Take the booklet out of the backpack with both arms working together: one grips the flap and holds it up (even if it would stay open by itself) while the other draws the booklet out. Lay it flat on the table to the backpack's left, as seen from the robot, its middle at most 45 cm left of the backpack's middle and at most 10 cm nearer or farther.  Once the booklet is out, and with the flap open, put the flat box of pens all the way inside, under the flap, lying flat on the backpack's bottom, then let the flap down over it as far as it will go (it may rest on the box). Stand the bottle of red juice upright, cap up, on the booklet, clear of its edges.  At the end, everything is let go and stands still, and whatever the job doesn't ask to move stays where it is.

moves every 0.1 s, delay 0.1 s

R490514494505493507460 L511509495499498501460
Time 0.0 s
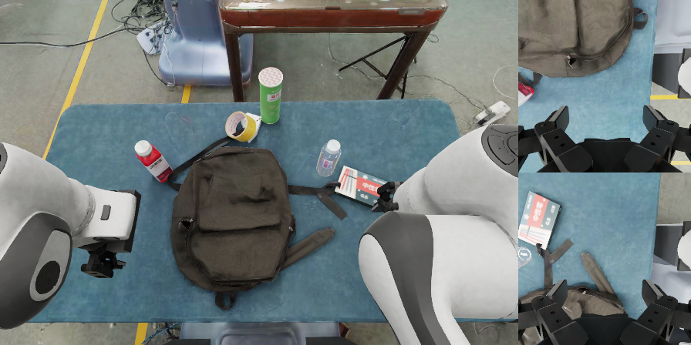C567 R554644274499600497499497400085e553559157 L429646273500600498499498400085e428559156

R480527488511487514460 L522518489499496503460
R470540481516481521460 L533527484498494504460
R465547473519479524466 L541534481498492504460
R461548470520478525482 L543537479498492504474
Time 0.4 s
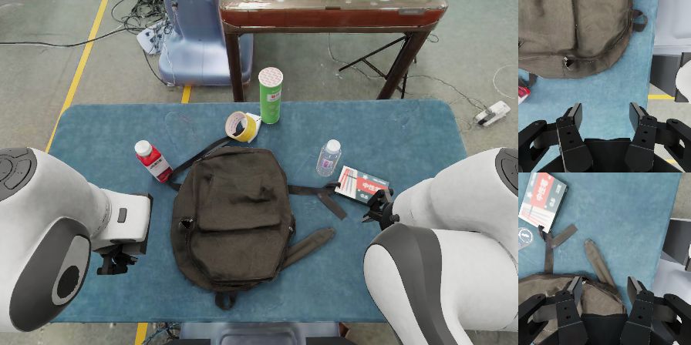C567 R550651273486599504512506401049e555561154 L434649271496600496502496400050e429559156

R458546471521478525490 L541537479498492504485
R457545477520477526500 L540537480497492503500
R473531485517485517500e328524520 L528528486498494502500
R481537490518485515500e285537562 L528528487497493502500
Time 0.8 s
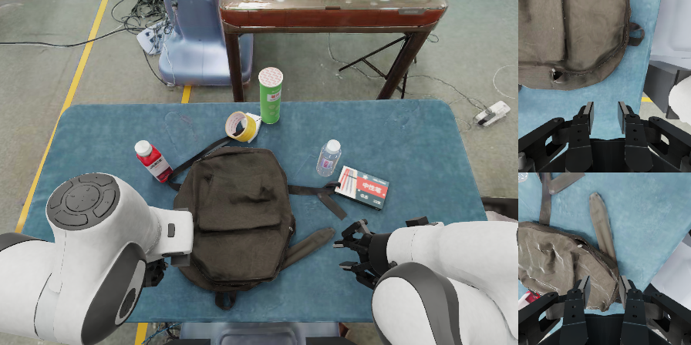C567 R537662266458590513528526408035e554567146 L446657266491599494509495401029e430559156

R480545493520483518500e274558604 L531530486497493502500
R475553496523479522500e304559631 L537534483497492502500
R469560501527476527500e363535642 L538535483497492503500
R466566506530475530500e431502655 L535534483497493503500
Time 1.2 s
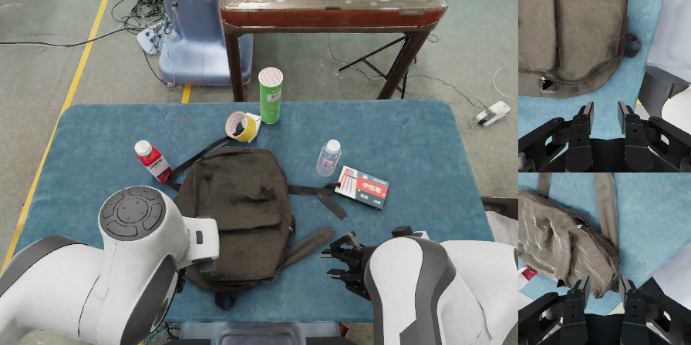C567 R531669262445582513536538415035e516571157 L454664262489599492515494401029e431558159

R464569508532474532500e503469666 L527528487497494502500
R460566509531473535500e578444671 L521523489497495501500
R453556510527476534500e622434654 L513517493498496500500
R445543516523480534500e633443638 L509512495498497499500
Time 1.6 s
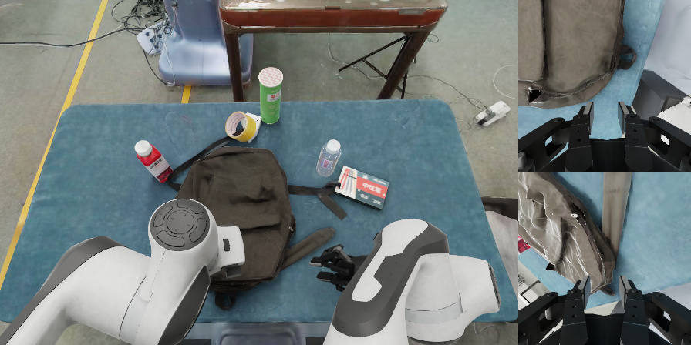C567 R529688260431571512546556431035e499573189 L461670259485598490520493402029e432557163

R443526525520487530500e616459605 L507508496499498498500
R449514530518493524500e584478573 L507507497
R461506527514497516500e551492544 L506506497
R474506518509499508500 L506507496
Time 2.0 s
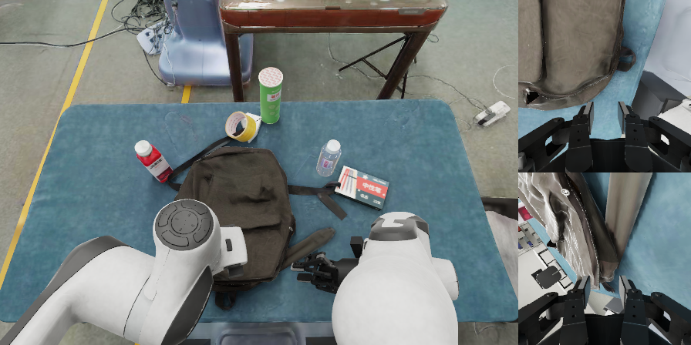C567 R517699261414551509538574445035e519564220 L462671259486598490521493402029e433556165

R487505509504500502500 L505506496
R493504503 L503506497
R496503502 L501504498
R498503502 L500502499
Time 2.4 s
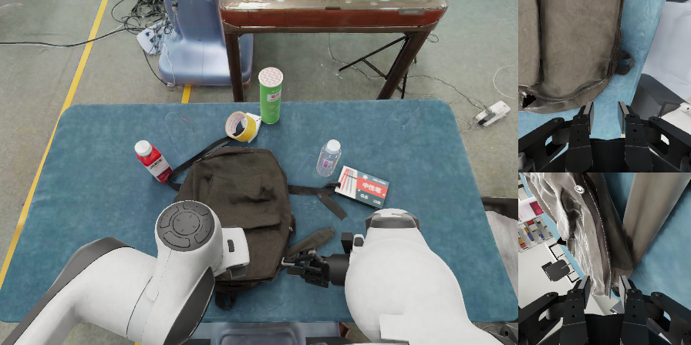C567 R512700264412546511535578449035e524564225 L463672258487599489521492403029e432556165

R499503502
R499503502
R499503501
R500502501
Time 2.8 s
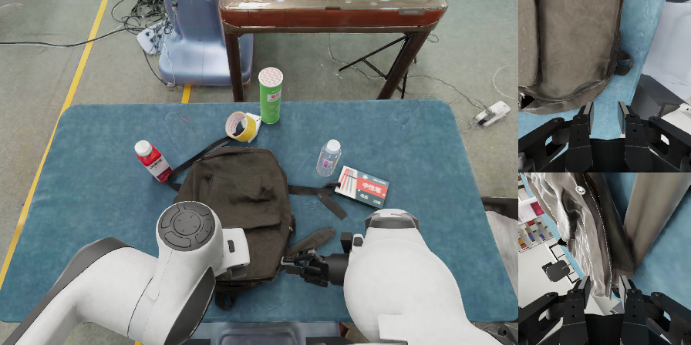C567 R512700264412546511535579449035e523564225 L463673258487599489522492403029e432556166

hold
hold
hold
R495503501
R489506502
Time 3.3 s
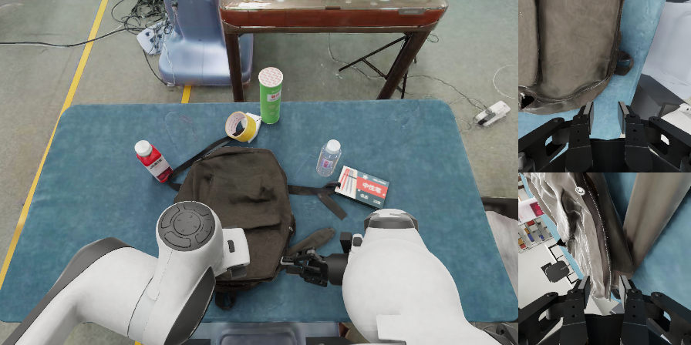C567 R512700265412546512535579449035e523564225 L463673258487599489522492403029e432556166

R484509502
R482511501
R483513502500498500500
R484513502
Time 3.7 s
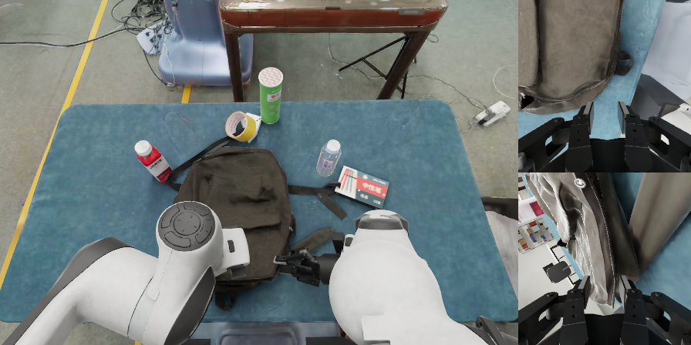C567 R506702265412546512534579449035e521565225 L463673258487599489522492403029e432556166

R490503505492500500500
R495492508484503500500
R498483512479507500495
R497476513477509499495
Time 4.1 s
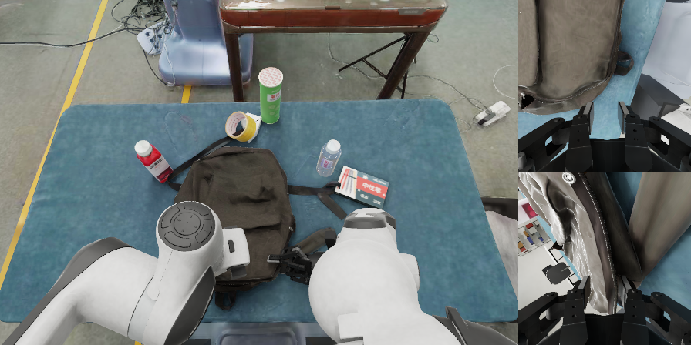C567 R503704267413547510534575443034e519566224 L463673258487599489522492403029e432556166

R494471513477512498500
R491467511478514498500
R488469511480515498494
R487473504486512500494e646474477
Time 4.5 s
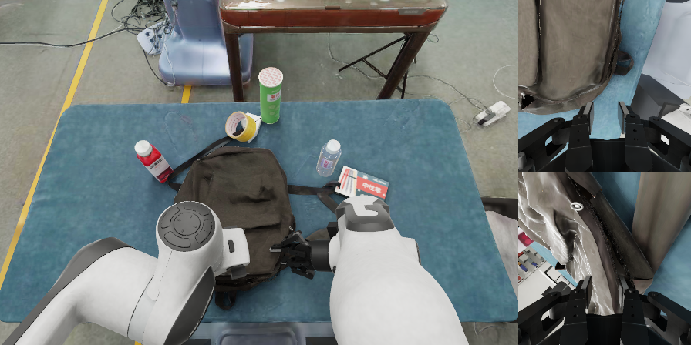C567 R505700273419558510532558425030e528560217 L463673258487599489522492403029e432556166

R486475502486513500494
R487475503486514499500
R489473508486516497500
R491475511486514494500
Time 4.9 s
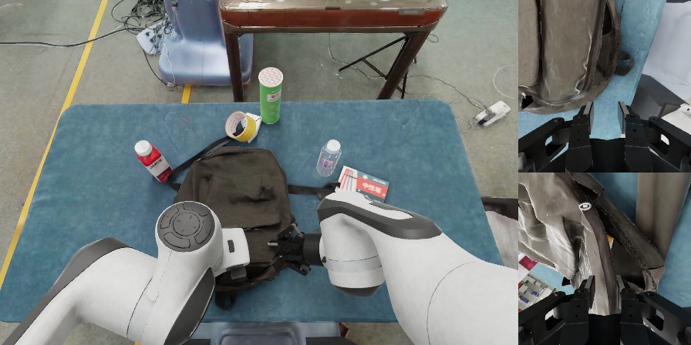C567 R503696276427567512526544414024e556554212 L463672258487599489522492403029e432556165

R494480511484512491500
R496485513482510488500
R498488516481509487500
R500491519481508486493
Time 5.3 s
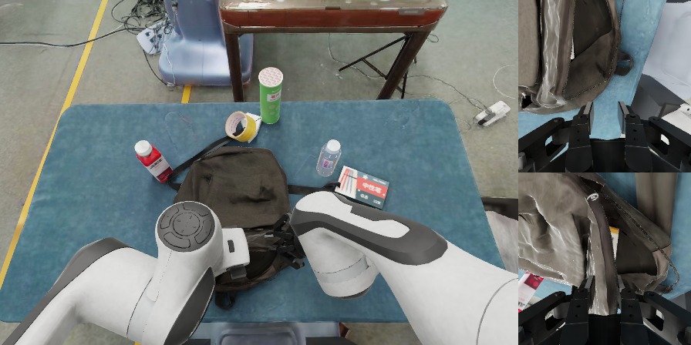C567 R501690279436577509519527406024e566554208 L463672258487599489522492403029e432556165

R504495520480507485493
R507501519478505484493
R509505520477504482500
R509508515483502485500
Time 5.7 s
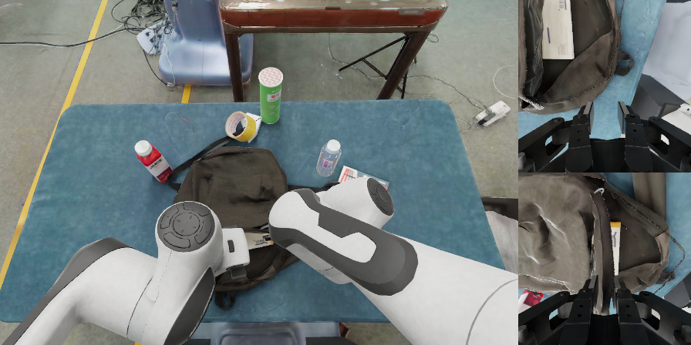C567 R499686284446584497515506401016e560553207 L463672258487599489522492403029e432556165

R509509511489501489500
R509509505494500492500
R509507501496500495500
R508503500497501497484
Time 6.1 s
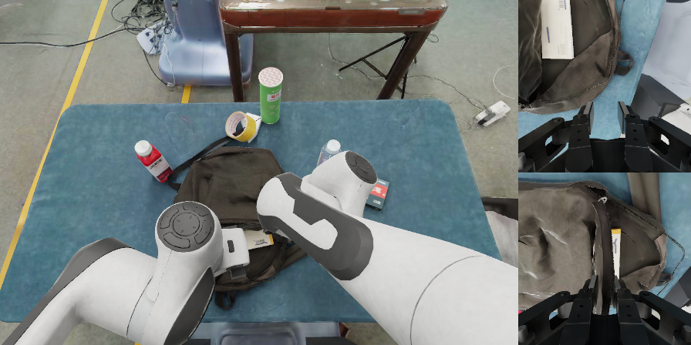C567 R499687288454588490514496401016e551553210 L463672258487599489522492403029e432556165

R506501500497501498484
R505500500498500498484
R504500500499499499489
R502501499499499499489
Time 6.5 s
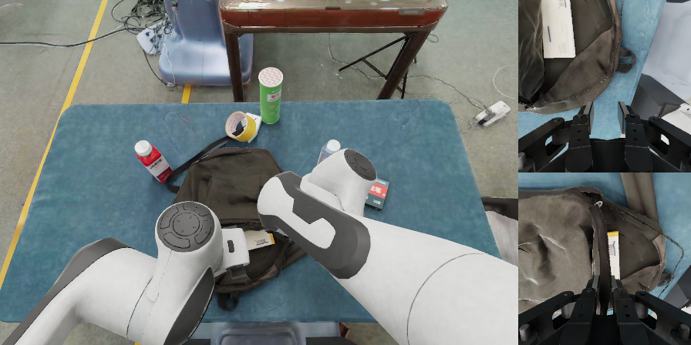C567 R501688288455589488513494401011e550553210 L463672258487599489522492403029e432556165

R501502499500500499490
R501502499
R501502499
R501502499
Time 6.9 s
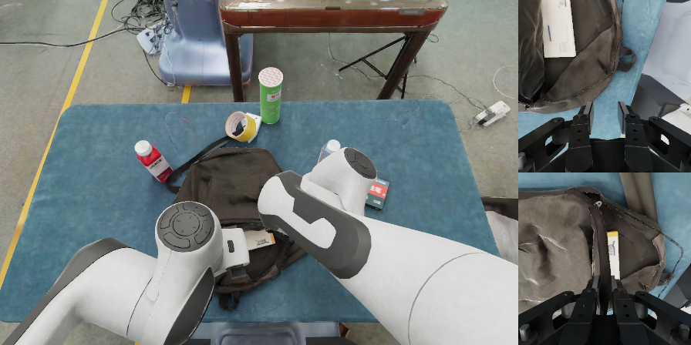C567 R501688288456589488513493401010e550553211 L463672258487599489522492403029e432556165

R501502499
R501499504493500500490 L509511505507501500500
R500495509486500500490 L519522510515502500500
R500492514481500500490 L528532513523502500500
R500490522479501499490 L532539512526503500500
R499490526479501499490 L533541512526503500500
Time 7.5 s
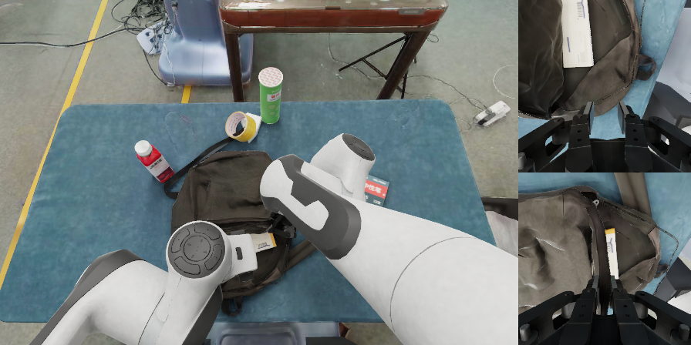C567 R502686288456586475514479403010e544555214 L468677261487599504520507402029e434556165

R497491529479502500490 L533541513525503499500
R496493531479502500490 L533542516525504499500
R494495532479502501490e447544551 L534542518524504499500
R493498531481502501490e458544550 L534540516520504498500
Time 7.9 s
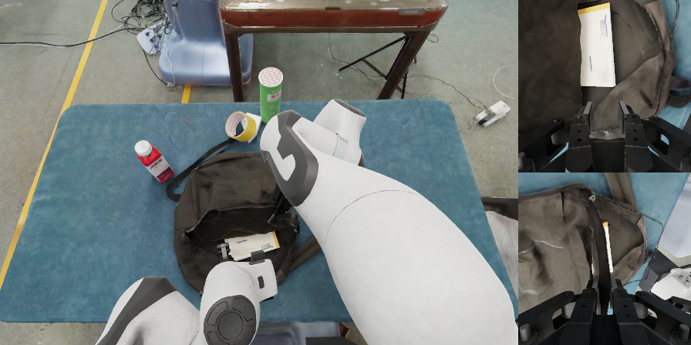C567 R503683292458579456513457411010e529562223 L476687265487593534518536408029e443557166

R492499530483502502490 L534537514518504497500e585529510
R491500526487502503490 L531531511515504497500e573531502
R491498523491502503490 L527523510513504498500e562533495
R490495519496502504490 L519513510510503500500
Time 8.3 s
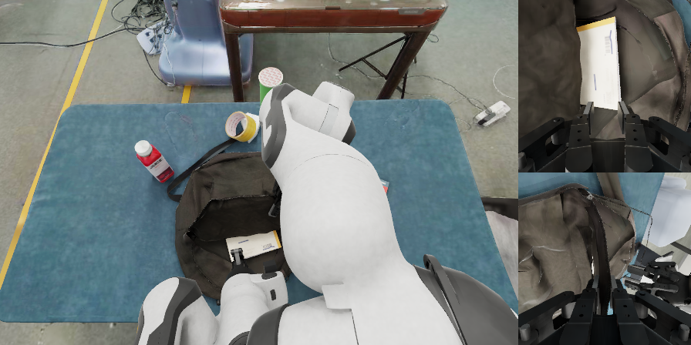C567 R503684297460570441511440421010e519572235 L483697268489587549517550415029e461562169

R489492516500502504490 L514504509507502501500
R489490514502503505490 L514499507504502499500
R488489512502503505490 L516499505502502498500
R488489512502503505490 L516500502501502497500
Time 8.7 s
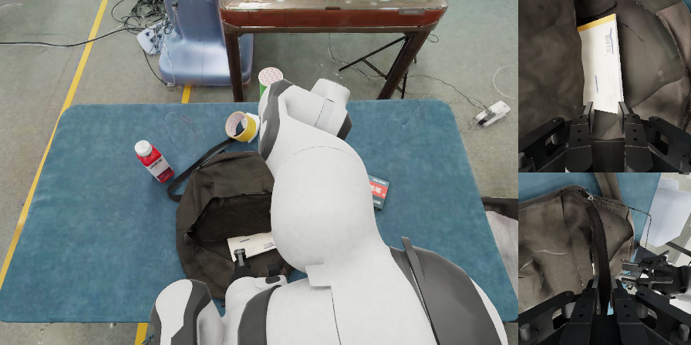C567 R504685299461568438510437423010e517576239 L483699270487583554514556418029e470568167

R488489511502503505490 L516501501500502497500
R489490510502502505490 L513501501
R491492507502502505490 L509501501
R495495503501501504490 L504501501
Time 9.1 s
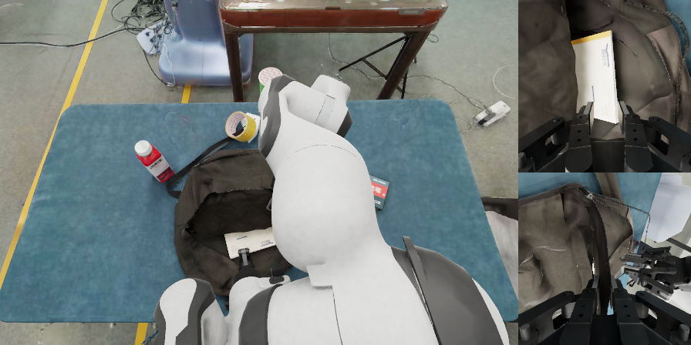C567 R502683301458568440510438422010e517576239 L486699270489583555515556419029e471568167

R497497500
R499499498
R499499498 L500501498
R499499498 L500501498
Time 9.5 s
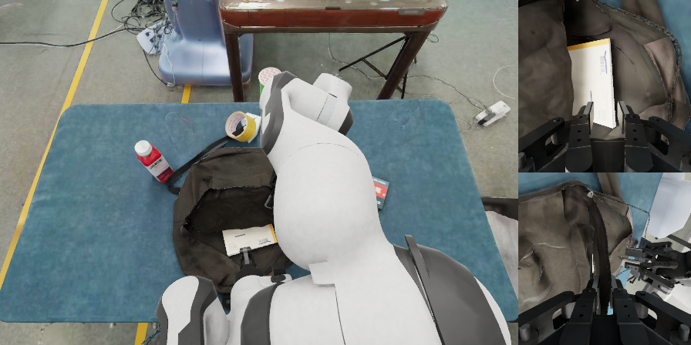C567 R501682302456568441510438422010e518576240 L487699271490583555514556419029e471568168

R499499498 L500501498
R499499498 L500501498
R500499498
R500499498
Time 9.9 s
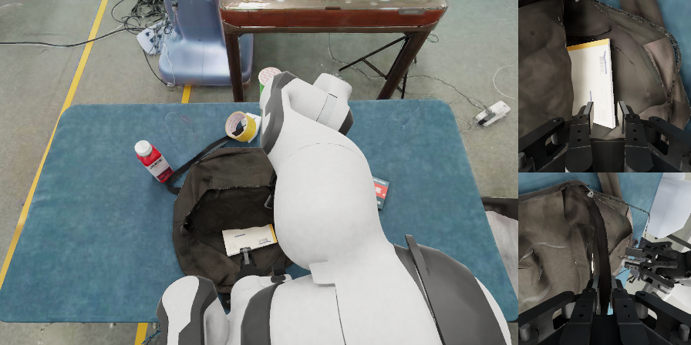C567 R501682302456567440511438422010e518576240 L487699271490583555514556419029e471568168

R500499498
R500499498
R500499498
R500499498
R500499498
R500500498
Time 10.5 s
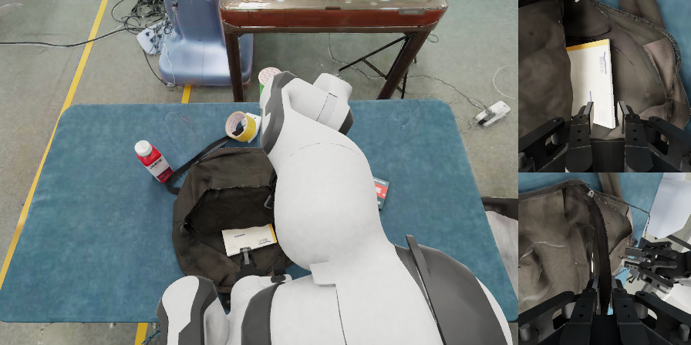C567 R501682302456567440512439422010e518576240 L487699271490583555514556419029e471568168

R501500498
R501501498
R501501498
hold
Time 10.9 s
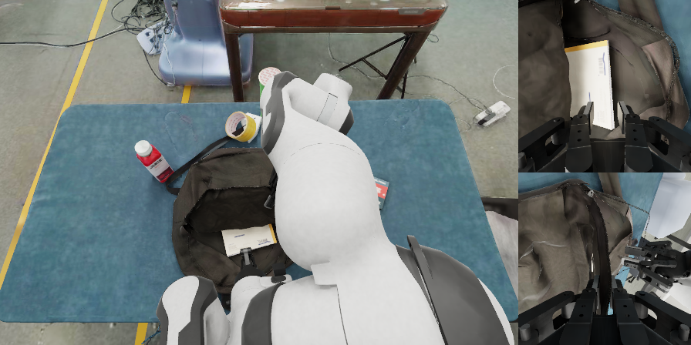C567 R500682302456567440512439422010e518576240 L487699270490583555515556418029e471568168

hold
hold
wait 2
Le499498503
Le498496508
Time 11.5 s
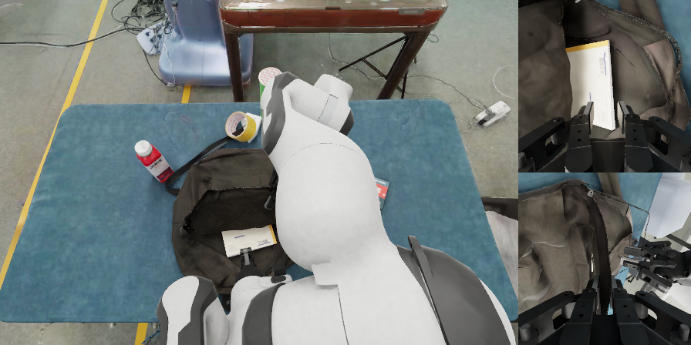C567 R501682301456567440512438422010e518576239 L487700270490583555514556418029e471568168

L499498502e496493513
L499496506e494490519
L502494508e491486527
L503494509
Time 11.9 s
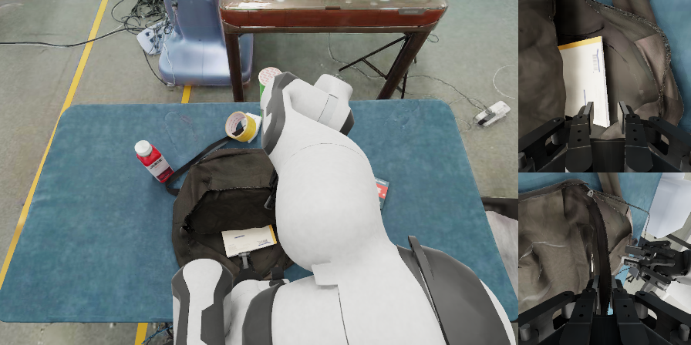C567 R501682301456567440512438422010e518576239 L486701268491584554514555417029e470566171

L502495508
L500497504e493492513
L496500500e494494509
L495501499
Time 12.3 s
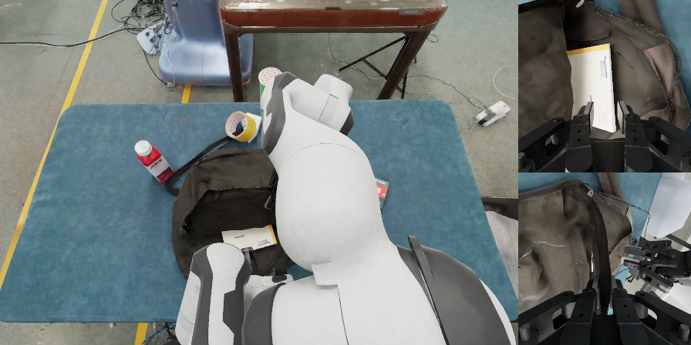C567 R501682301456567440512438422010e518576239 L488699271491583555515555418029e469565174

L496501499
L497501500
hold
hold
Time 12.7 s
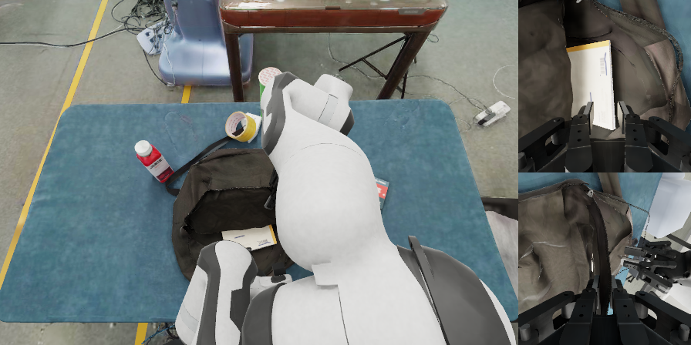C567 R501682301456567440512438422010e518576239 L487699270490583555515556418029e468564176

hold
hold
hold
Re513493500
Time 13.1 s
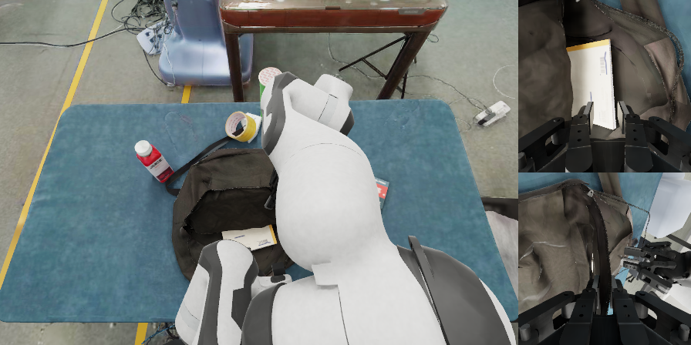C567 R501682301456567440512438422010e519576240 L487699271490583555514556418029e468564176

Re527488502
Re540484504
R501496500e545483504
R502493500
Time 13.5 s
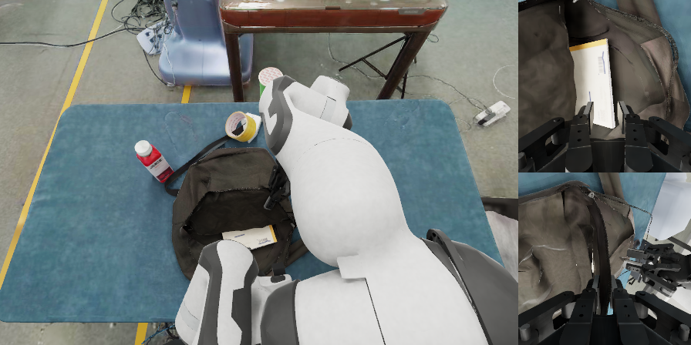C567 R500684301457568440512439422010e524574240 L487699271490583555514556418029e468564176

R502494499
R501498497
R499504496
R497506496
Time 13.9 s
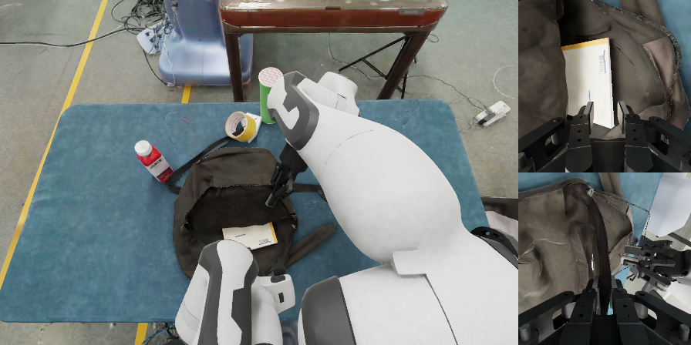C567 R501681302455567442511439421010e532571241 L487699271490583555514556418029e468564176

R497505498
R499503500
R501502502
R502501503
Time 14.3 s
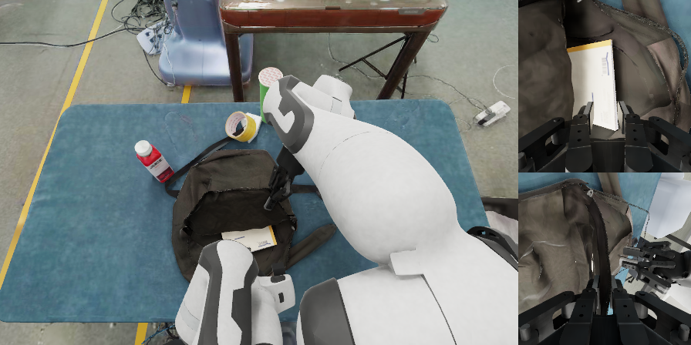C567 R500682301456567440512438422010e531571241 L487699271490583555514556418029e468564176

R502501503
R502501503
R501501503
R501501503
R501501503
R501501503
R501501503
R500501503
R500501503
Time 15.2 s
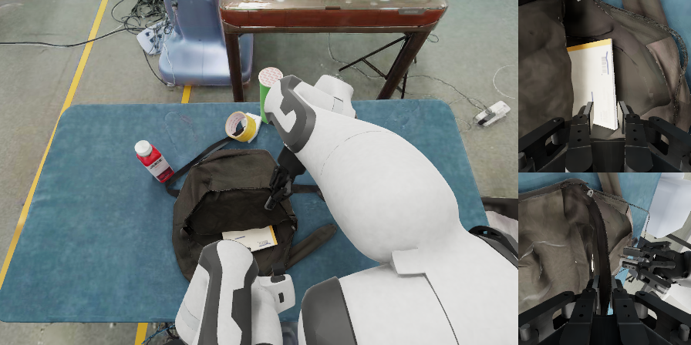C567 R501682301456567440511438422010e532571241 L487699270490583555514556418029e468564176

R500501502
R500501502
R500501502
R500501502
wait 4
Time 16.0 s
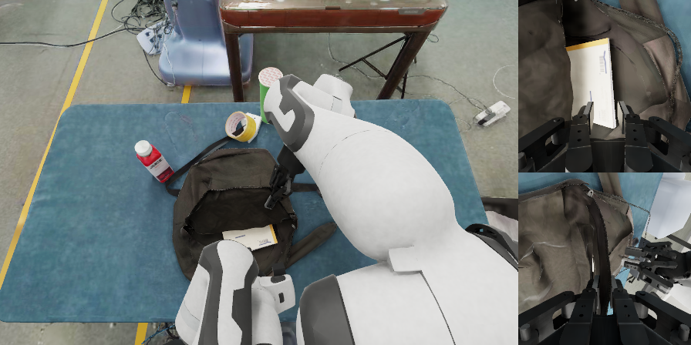C567 R501682302456567441511438422010e531571241 L487699270490583555514556418029e468564176

Le492493511
Le483487522
Le474481532
L503499501e466477540
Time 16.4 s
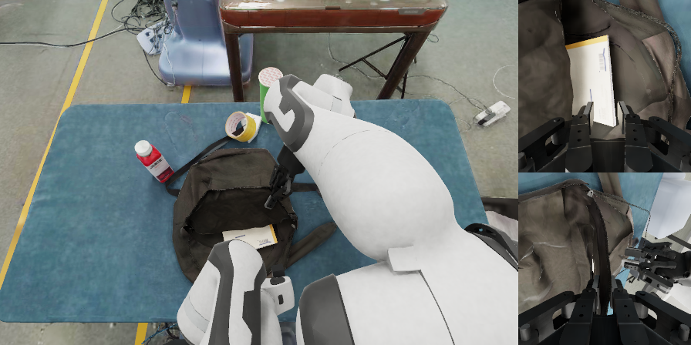C567 R501682302456567441511438422010e531571241 L486700270489582556513557419029e467563178

L503499499498499498500e461476545
L501500498497499498500e458478546
L500501496e458482543
L501502495e461486539
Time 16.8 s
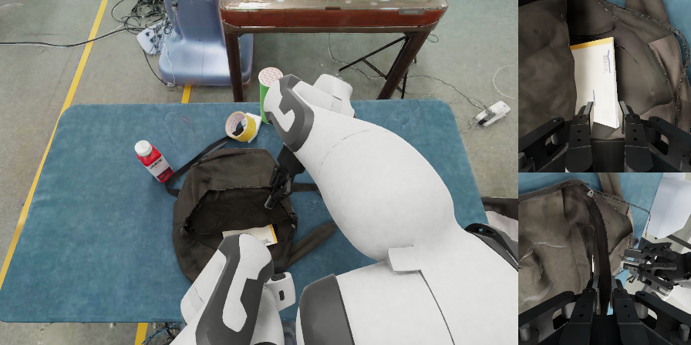C567 R501682302456567441511438422010e531571241 L486699272489583555515556418029e457557188

L503501495
L504499498
L502497502503501501500
L499495506504501502500
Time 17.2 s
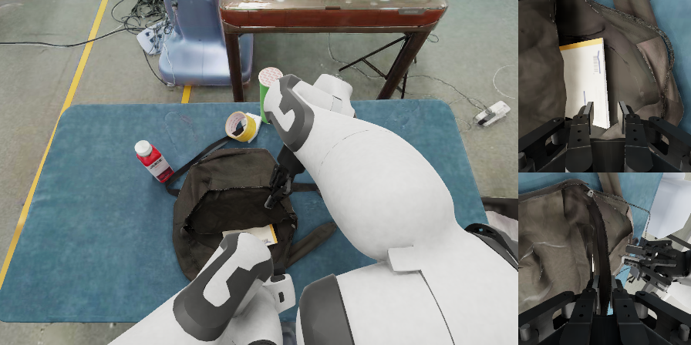C567 R501682302456567440511438422010e531571241 L487701269491585552516553416029e447554199

L497495506504501502500
L496496506503500501500
L496497505503500501500
L497498503
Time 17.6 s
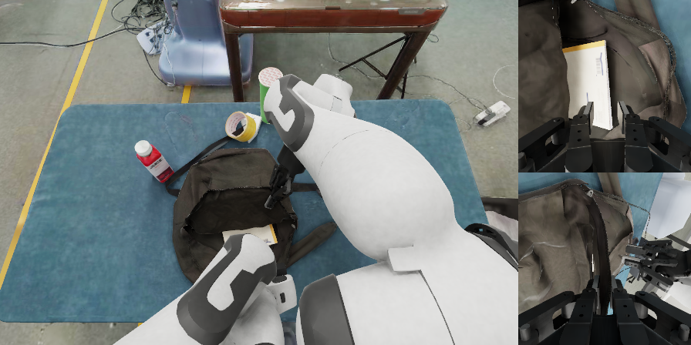C567 R501682302456567440511438422010e531571241 L487700270490584554515555418029e448554198

L498499501
hold
L500501498
L500501497
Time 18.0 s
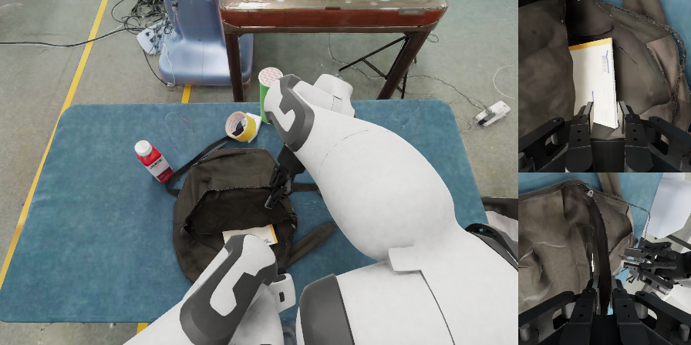C567 R501682302456567440511438422010e531571241 L487699271490582556515557419029e449554196

L500502497
L500502497
L500502497
L500502497
L500502497
L499501498
L499501499
hold
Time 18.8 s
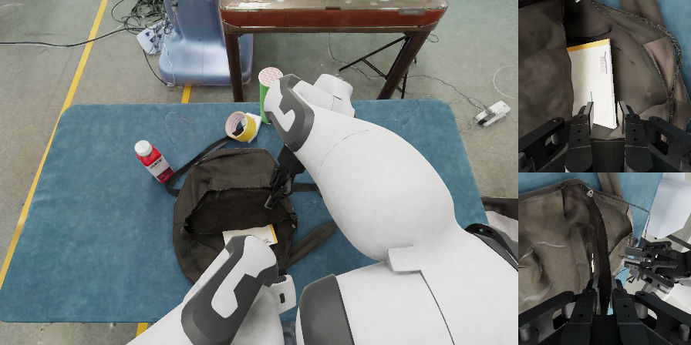C567 R501682302456567440511438422010e531571241 L487699270490583555515556419029e449554196

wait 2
L500502502
L501504504
L502506506
L504508508
L508509508
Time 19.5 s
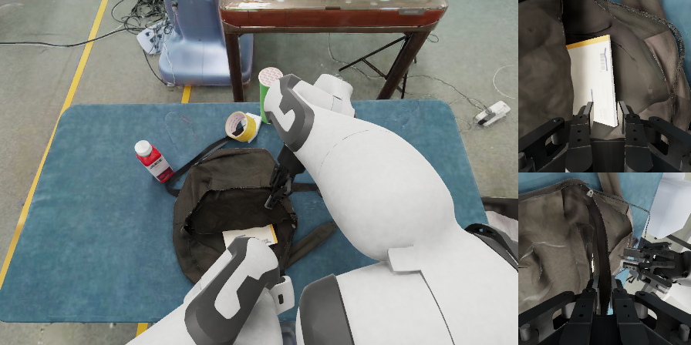C567 R501682302456567440511438422010e531571241 L486700271488581557513558420029e448554198

L512507506496499497500
L514508506495499496500
L512508508496499497500
L509508510497500498500
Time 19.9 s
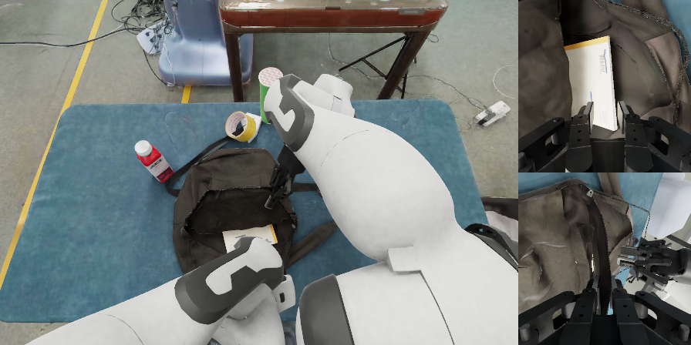C567 R501682302456567440511438422010e531571241 L487702272489581557514558420029e439554211

L510509509497500499500
L511510508
L510508506
L510509506
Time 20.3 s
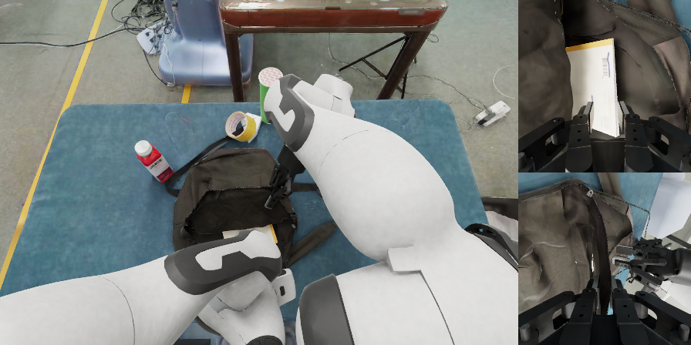C567 R501682302456567440511438422010e531571241 L487703274489582556516557419029e433556219

L509510507
L508511508
L508513508
L507514506
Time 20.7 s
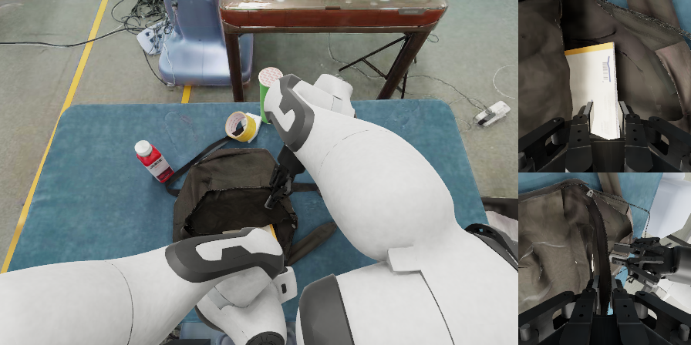C567 R501682302456567440511438422010e531571241 L488704276489582556515557419029e431558224

L506516505
L506515504
L505516504
L506516504
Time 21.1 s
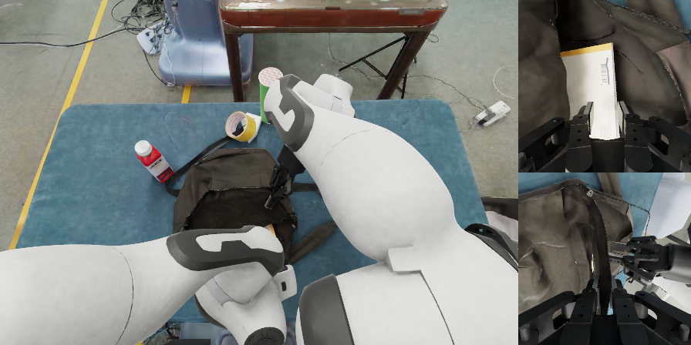C567 R501682301456567440511438422010e531571241 L488707276490582556514557419029e430560229

L505515504
L506515503
L505515503
L505515503
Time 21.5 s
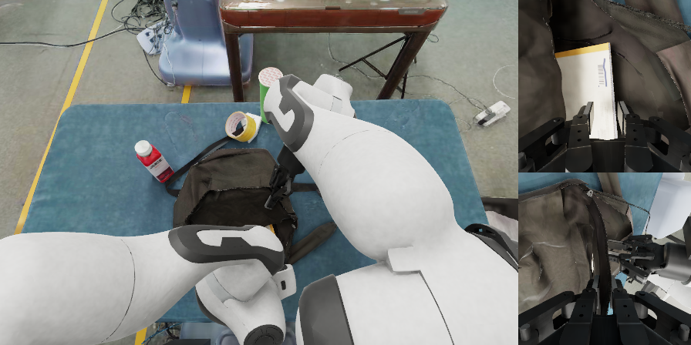C567 R501682301456567440511438422010e531571241 L488709277490582556514557419029e428562233

L505515503
L505516503
L505516503
L505517503
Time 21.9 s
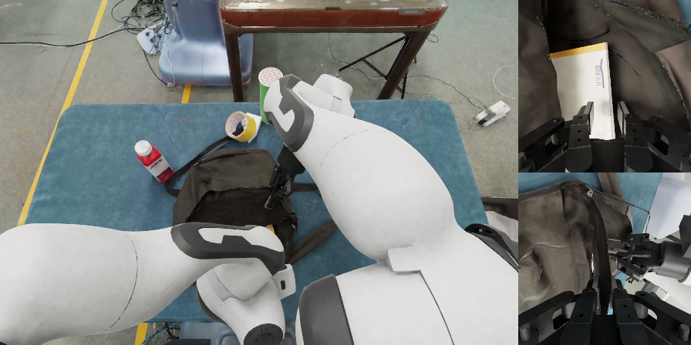C567 R501682301456567440511438422010e531571241 L488711277490582556514557419029e428564236

L505517502
L505517502
L500500500500500500500
hold
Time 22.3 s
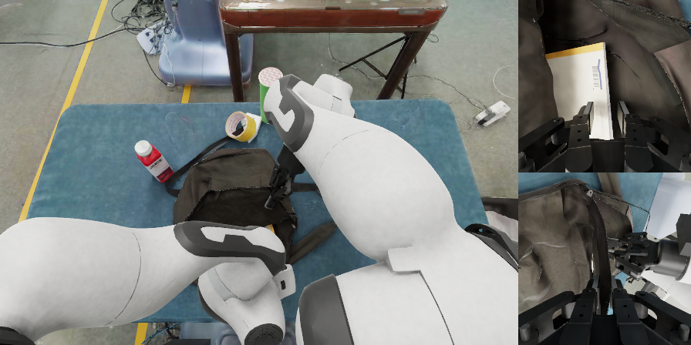C567 R501682301456567440511438422010e531571241 L488712277490582556514557419029e428565237

hold
hold
hold
L498501500
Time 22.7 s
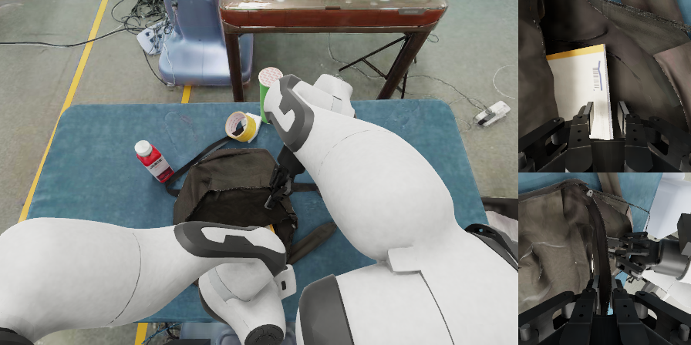C567 R501682301456567440511438422010e531571241 L489712277490582556514557419029e428565237

L498502500
L498502502
L498502505
L498502507
